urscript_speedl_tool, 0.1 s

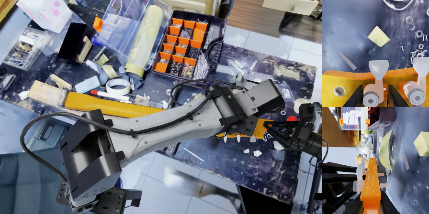R 234 622 168, -84 19 51, 22 98 -1, 15. L 152 618 189, 30 92 24, 89 -19 -41, 25. Camera 721, -9 93 35, 100 10 0

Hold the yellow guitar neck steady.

speedl(in_tool([0.010, -0.016, 0.001, 0.05, -0.05, -0.08]), a=5) # right
rq_move(178) # right
speedl(in_tool([0.026, -0.002, -0.089, 0.00, 0.00, 0.00]), a=5) # left
rq_move(191) # left
